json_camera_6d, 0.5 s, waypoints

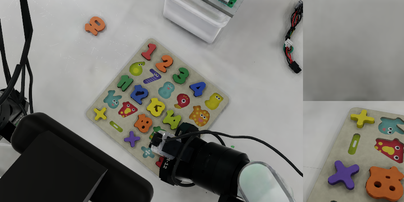R 14 92 802, -75 -23 62, 41 -90 16, 0. L -302 41 817, 0 18 98, -67 73 -13, 41. Camera 826, 0 -18 -98
{"right": {"position": [0.014, 0.092, 0.802], "rotation": [-0.520, -0.371, -0.770, 0.410, -0.899, 0.156], "gripper": 0.000}, "left": {"position": [-0.302, 0.041, 0.817], "rotation": [0.747, 0.655, -0.117, -0.665, 0.735, -0.133], "gripper": 0.041}}

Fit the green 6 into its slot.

{"right": {"position": [0.016, 0.095, 0.805], "rotation": [-0.524, -0.377, -0.764, 0.412, -0.897, 0.160], "gripper": 0.000}, "left": {"position": [-0.301, 0.041, 0.817], "rotation": [0.748, 0.653, -0.119, -0.664, 0.736, -0.132], "gripper": 0.016}}
